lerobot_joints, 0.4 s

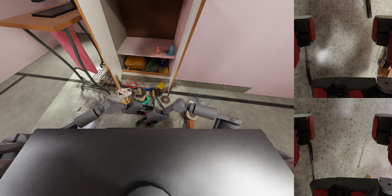R joints 134 -83 11 71 79 -50 39, 351 53 86, -17 64 -75, -10 74 66, 106. L joints -100 -83 143 -88 -33 50 -53, 498 -12 90, 17 -67 -73, 5 -73 68, 106. Torso joints 10. Base. Camera 139 1 931, 54 0 -84, 0 -100 0
{"right_j1.pos": 133.5, "right_j2.pos": -82.7, "right_j3.pos": 10.6, "right_j4.pos": 71.4, "right_j5.pos": 78.6, "right_j6.pos": -50.2, "right_j7.pos": 39.0, "right_grip.pos": 100, "left_j1.pos": -100.0, "left_j2.pos": -83.0, "left_j3.pos": 142.9, "left_j4.pos": -87.9, "left_j5.pos": -33.5, "left_j6.pos": 50.0, "left_j7.pos": -53.1, "left_grip.pos": 100, "t1.pos": 10.0, "forward.pos": 0.0, "left.pos": 0.0, "turn_left.pos": 0.0}

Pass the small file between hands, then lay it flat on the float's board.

{"right_j1.pos": 133.5, "right_j2.pos": -82.7, "right_j3.pos": 10.6, "right_j4.pos": 71.4, "right_j5.pos": 78.6, "right_j6.pos": -50.2, "right_j7.pos": 39.0, "right_grip.pos": 100, "left_j1.pos": -100.0, "left_j2.pos": -83.0, "left_j3.pos": 142.9, "left_j4.pos": -87.9, "left_j5.pos": -33.5, "left_j6.pos": 50.0, "left_j7.pos": -53.1, "left_grip.pos": 100, "t1.pos": 10.0, "forward.pos": 0.0, "left.pos": 19.6, "turn_left.pos": 0.0}
